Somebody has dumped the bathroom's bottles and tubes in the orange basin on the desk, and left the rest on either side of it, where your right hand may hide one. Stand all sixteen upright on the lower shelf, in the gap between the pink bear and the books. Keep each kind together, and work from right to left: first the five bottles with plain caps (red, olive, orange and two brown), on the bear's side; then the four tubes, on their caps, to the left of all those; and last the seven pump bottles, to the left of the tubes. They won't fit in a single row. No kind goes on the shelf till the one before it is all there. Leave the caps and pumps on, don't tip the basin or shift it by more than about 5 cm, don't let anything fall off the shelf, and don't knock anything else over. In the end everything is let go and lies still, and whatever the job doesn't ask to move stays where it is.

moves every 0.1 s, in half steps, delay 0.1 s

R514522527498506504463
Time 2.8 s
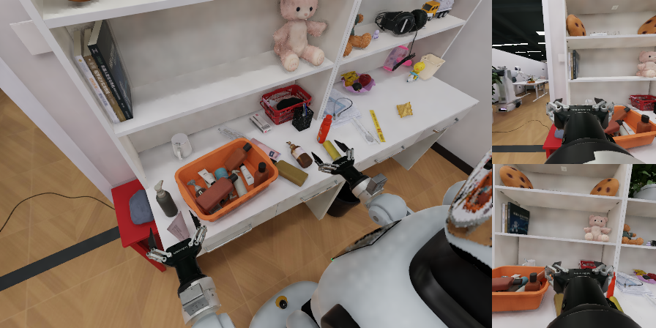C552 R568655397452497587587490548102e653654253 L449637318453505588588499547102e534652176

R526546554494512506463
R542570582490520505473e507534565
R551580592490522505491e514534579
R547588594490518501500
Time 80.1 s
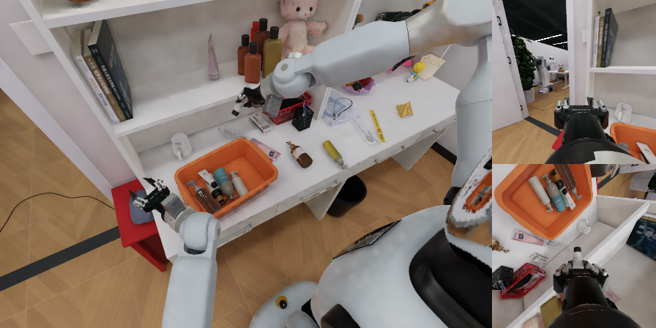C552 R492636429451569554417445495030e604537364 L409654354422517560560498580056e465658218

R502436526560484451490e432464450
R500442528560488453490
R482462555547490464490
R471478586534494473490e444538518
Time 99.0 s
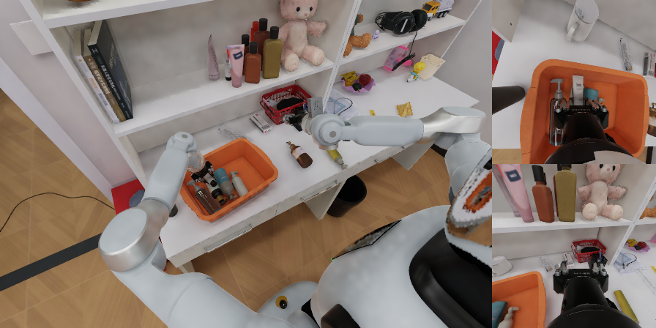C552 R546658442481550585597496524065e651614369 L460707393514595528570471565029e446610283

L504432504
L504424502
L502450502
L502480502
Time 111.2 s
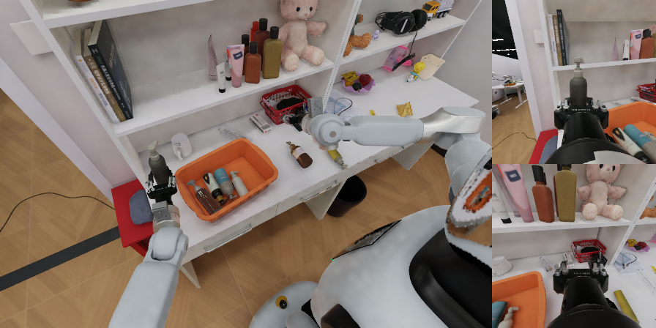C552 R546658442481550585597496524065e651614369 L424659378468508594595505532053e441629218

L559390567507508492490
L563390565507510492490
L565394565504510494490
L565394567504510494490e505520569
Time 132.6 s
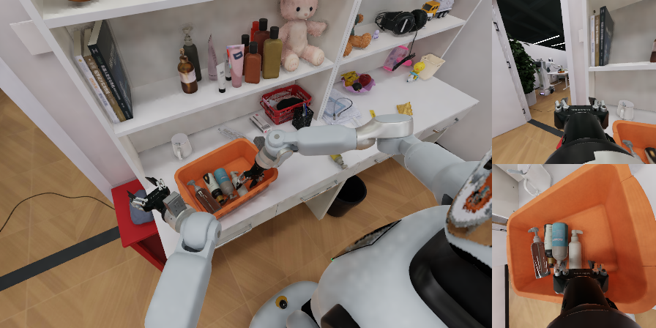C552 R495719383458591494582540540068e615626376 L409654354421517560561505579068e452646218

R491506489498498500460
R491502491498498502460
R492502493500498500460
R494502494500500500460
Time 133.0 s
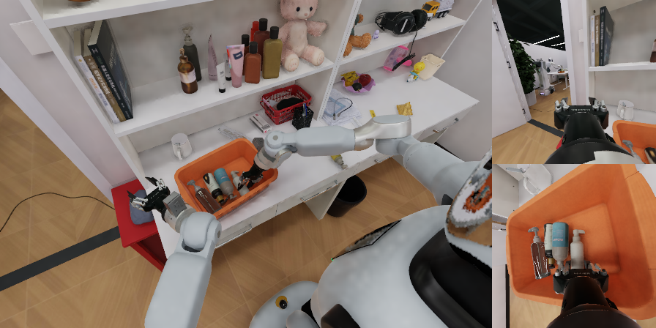C552 R494720383458591494582541540041e614627376 L409654354421517560561505579068e452646218

R495502492500500500460
R495484492
R497468492
R494448496e503468514
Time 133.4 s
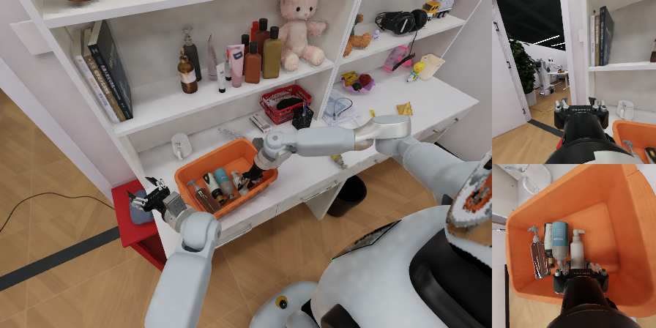C552 R494719381459591494582540540041e614626376 L409654354421517560561505579068e452646218

R495436508e505462514
R503428516
R503422512
R499444510
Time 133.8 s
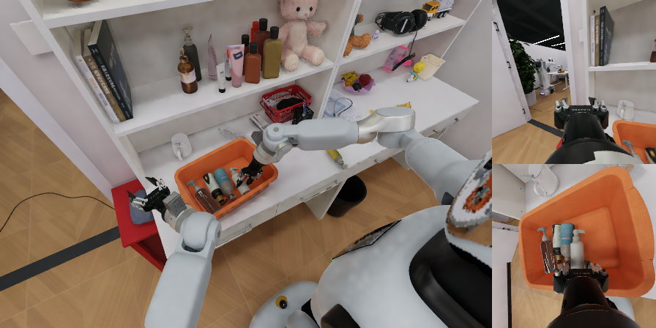C552 R494708380459591493582540540041e614621378 L409654354421517560561505579068e452646218

R499474510
R505496508
R505498508
R505498508
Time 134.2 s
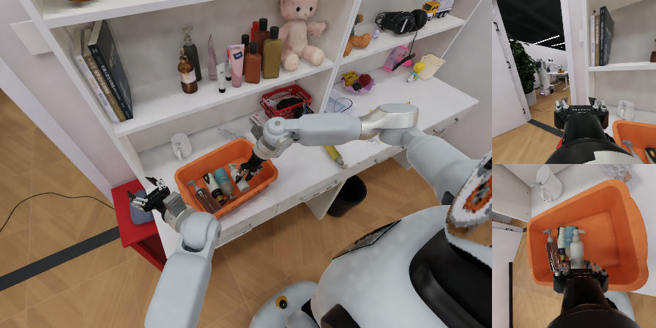C552 R493703381458591493582541541041e614619379 L409654354421517560561505579068e452646218

R504498506
R502498502
hold
hold
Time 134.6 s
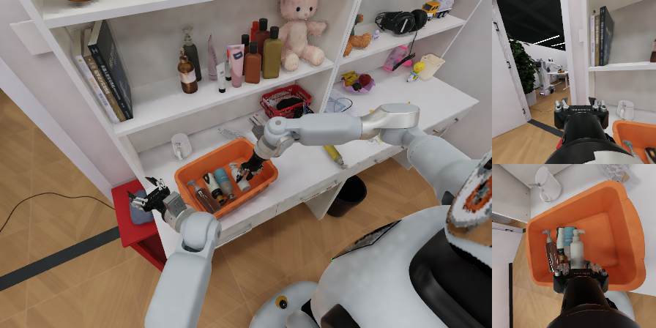C552 R494703381458591494582541540041e615618379 L409654354421517560561505579068e452646218

hold
R488474519520498500490
R477452538542496497490
R458416543558494501490
R447398534566492503490
R447382534567494509490
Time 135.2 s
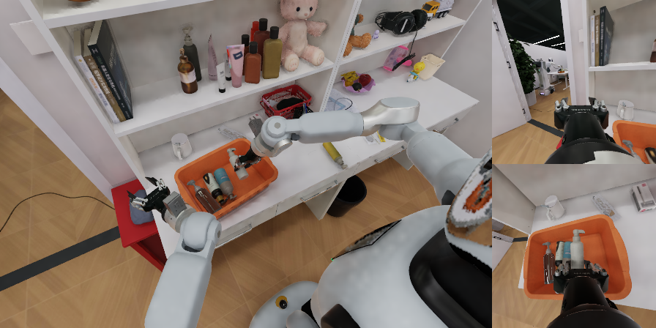C552 R490692394460588524583524550041e612614380 L409654354421517560561505579068e452646218

R451380534567498513490e466490503
R457378535563502517490e470498500
R456378527557502521490
R461376531554502522490
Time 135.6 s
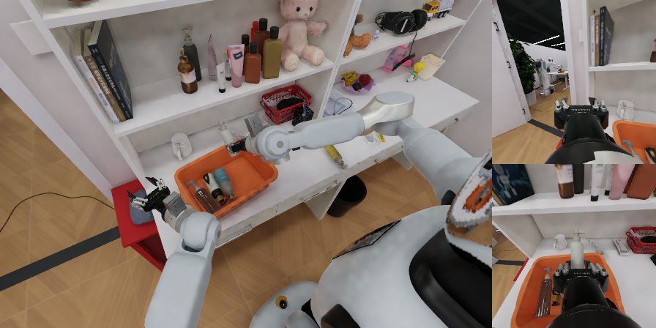C552 R483666407453563562583506556041e607610381 L409654354421517560561505579068e452646218

R463374533554504526490
R467376534552504530490e482510497
R469378534552502530490e484520495
R472388548550504532490
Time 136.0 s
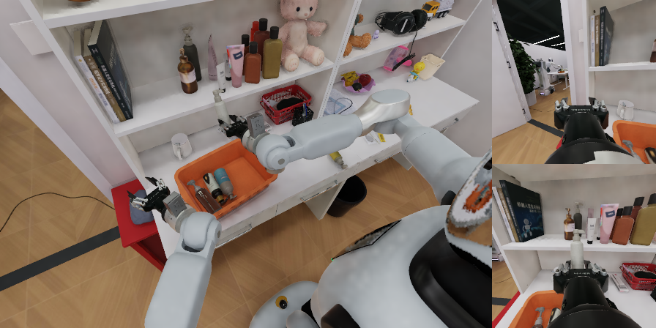C552 R477637417447522582584501554041e603609381 L409654354421517560561505579068e452646218

R469392558552504532490
R454440573535502519490
R441486588517502507490e455532486
R445500584508502503490e457536485
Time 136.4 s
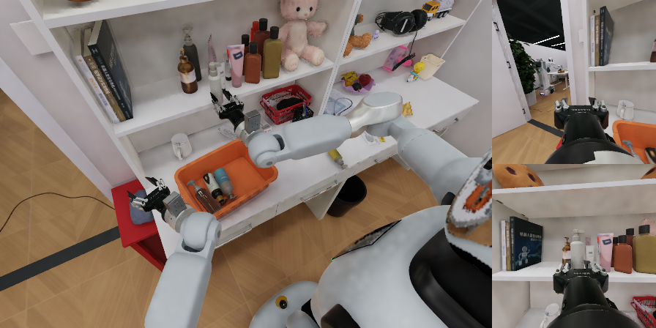C552 R470619431448488584585501553041e599611381 L409654354421517560561505579068e452646218

R454512573
R460512553
R465510541
R472514528
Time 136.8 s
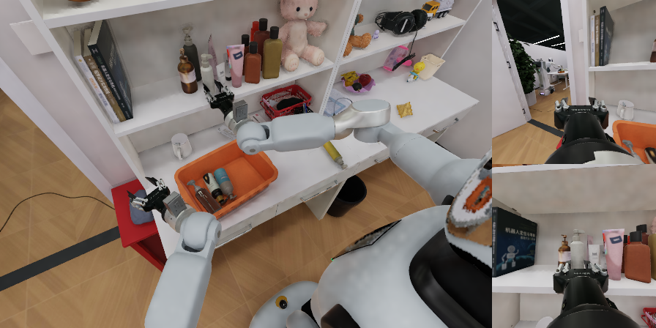C552 R462621445449486585585500552041e592615378 L409654354421517560561505579068e452646218

R476518518
R482518505
R486516495
R487512489e493518491
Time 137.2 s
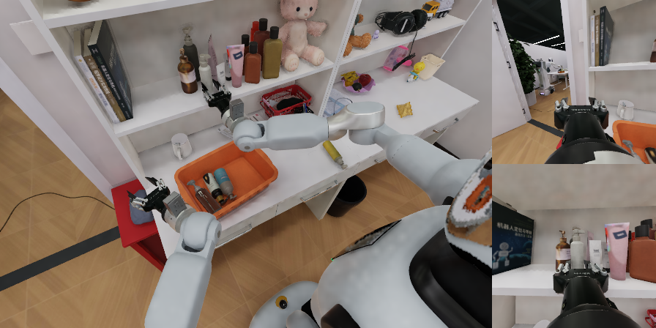C552 R460624450449486585586501551041e589616377 L409654354421517560561505579068e452646218

R485510487e492518493
R487508487
R489502489
R489502489
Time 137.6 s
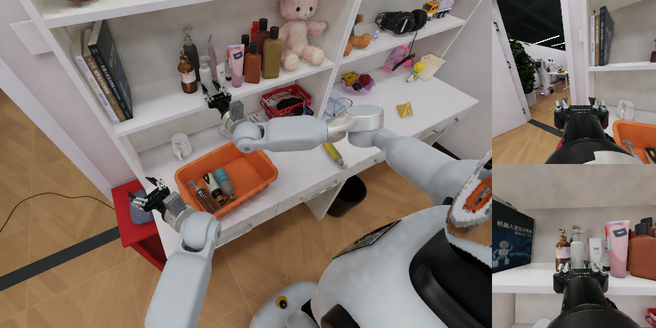C552 R460625450449486585586501551041e589618377 L409654354421517560561505579068e452646218

R489502489
R489502489
R489502489
R492502493
R496502498
hold
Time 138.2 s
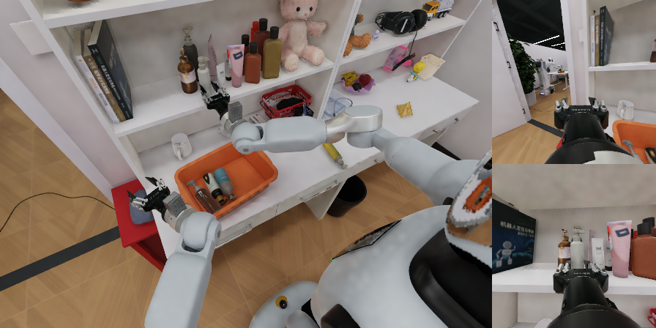C552 R459625449449486585585501552041e588619376 L409654354421517560561505579068e452646218

hold
R500502500500500500517
R500502500500500500517
R500502500500500500515
R500498500500500500505
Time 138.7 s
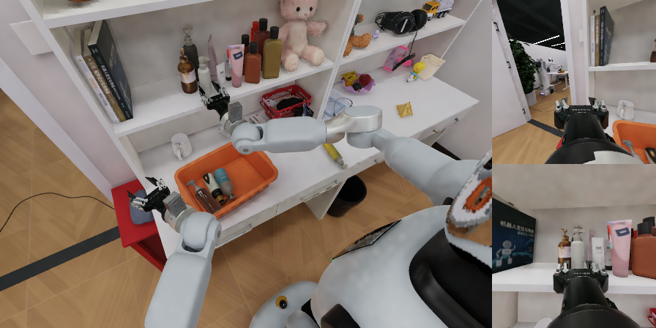C552 R459625449449486585585501552054e588619376 L409654354421517560561505579068e452646218

hold
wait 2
R514496477
R528494454
R545494433
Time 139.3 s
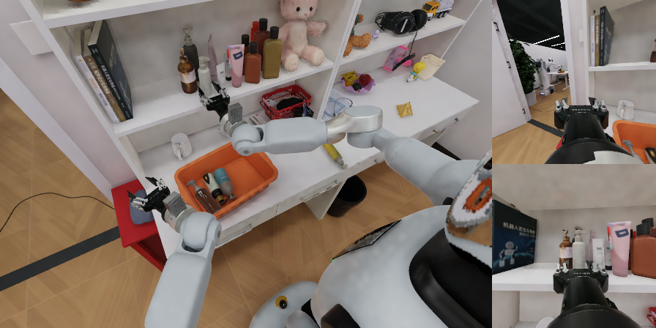C552 R459625447449486585585501552057e588619376 L409654354421517560561505579068e452646218

R560498426
R573512419513490489511e592520505
R583526420528480480511e622518504
R599568462537472467508
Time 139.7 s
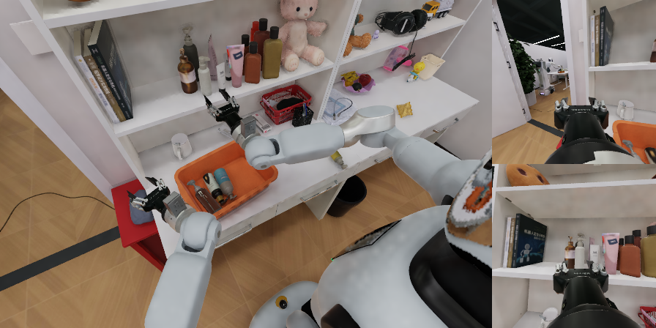C552 R470623429443481580582493556062e602619378 L409654354421517560561505579068e452646218

R595584485544466455500
R609598519544468449500
R608594527542466447500
R615596537536468445500e627450472
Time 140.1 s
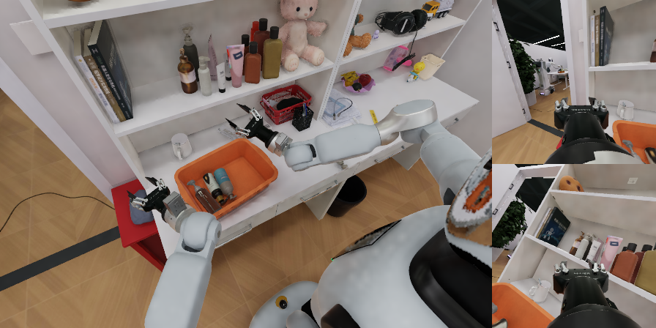C552 R485639422418482555556452567067e630614378 L409654354421517560561505579068e452646218

R621596544534472445500e611456467
R625590546530474444500
R623588546528474444500
R627580546526474444500
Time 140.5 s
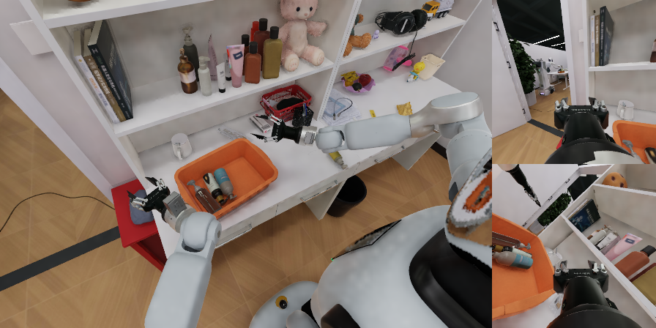C552 R505660425405508530513422561067e649604373 L409654354421517560561505579068e452646218

R627580544523476442500
R629572542523476440500
R629568538521474437500e531480482
R632562536519474435500e521486486
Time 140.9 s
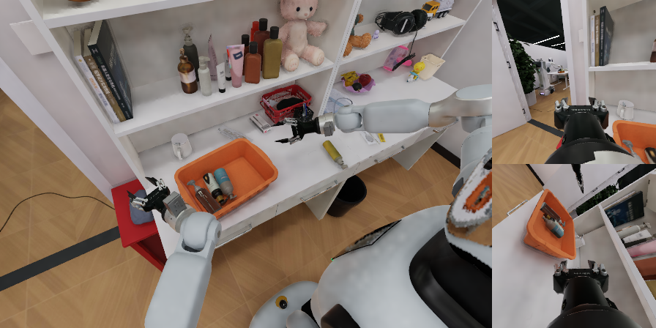C552 R529679429412546513464418545067e657596369 L409654354421517560561505579068e452646218

R629554538519474437500
R624546532517474437500
R622546528515472433500
R607538516513468433500
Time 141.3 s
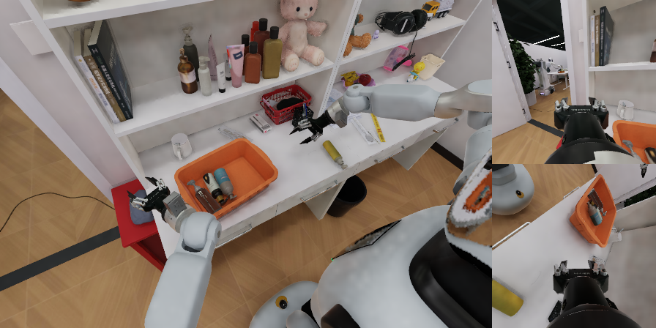C552 R557693434442581505422442524067e658593369 L409654354421517560561505579068e452646218

R601532514513468435500
R601528512513468435500e462490521
R602528508511468433500e456494523
R592522505507466434500
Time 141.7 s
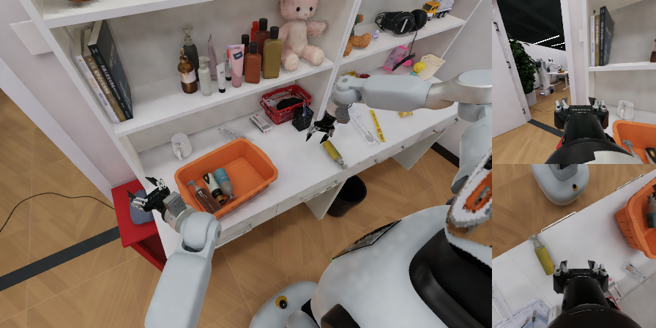C552 R581700437487599505401487499067e650589373 L409654354421517560561505579068e452646218

R590520501505464432500
R582512504505466438500
R570510500501466442500
R540508499501480466500
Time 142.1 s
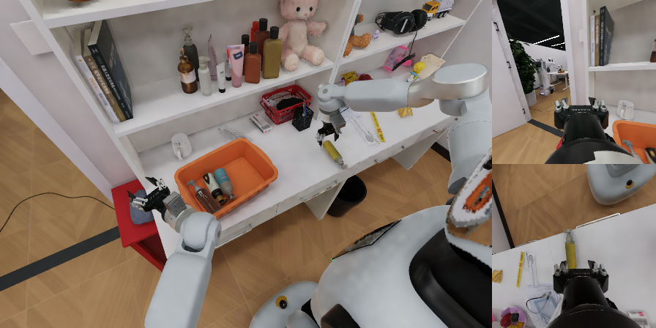C552 R600703437531594512409533475067e639588378 L409654354421517560561505579068e452646218

R510506499499494490500
R504502500
hold
hold
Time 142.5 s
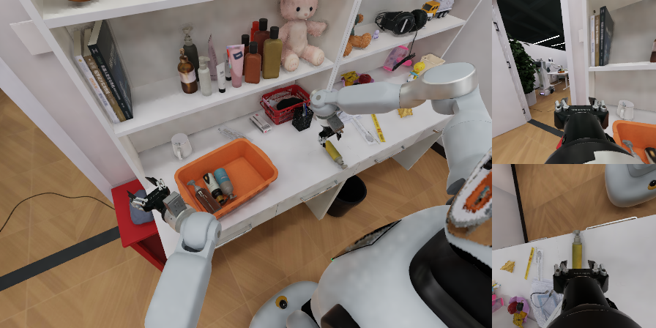C552 R603704438539591513414541470067e635588380 L409654354421517560561505579068e452646218

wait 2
R510522501
R518542503
R524550504
R522544504
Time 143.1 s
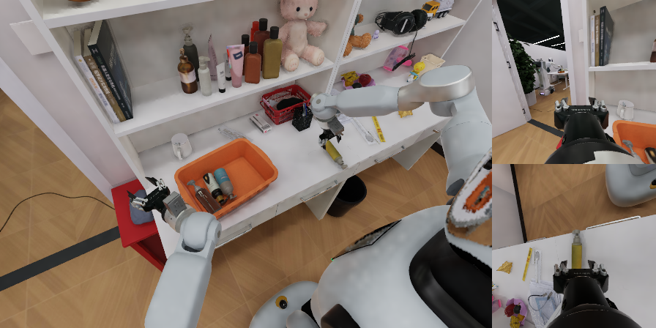C552 R605709438539591513414541470067e635590380 L409654354421517560561505579068e452646218

R518538505e486500505
R514534505e482494505
R515524509
R513522509
